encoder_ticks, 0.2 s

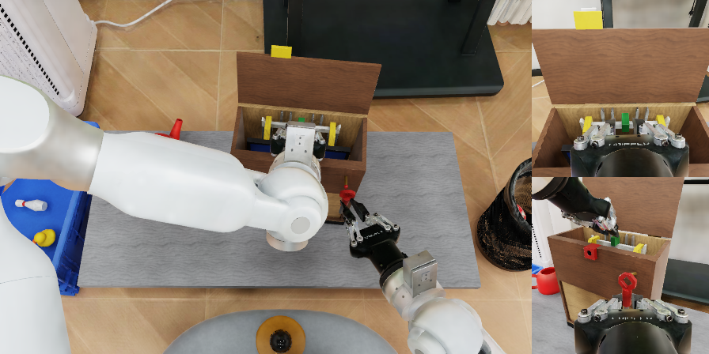R joints -90 49 13 134 32 -25 17, 418 -123 417, 86 33 -39, 37 -93 1, 14. L joints -36 -73 89 -111 -129 -18 -69, 553 -37 468, 79 -9 -60, -12 -99 0, 27. Camera 84 27 1233, 43 0 -90, 0 -100 0
1027,2608,2199,3567,2415,1760,2240,14,1638,1219,3055,784,579,1841,1260,27

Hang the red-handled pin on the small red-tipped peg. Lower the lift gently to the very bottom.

1051,2608,2174,3570,2424,1747,2275,0,1587,1268,3067,739,580,1912,1280,27
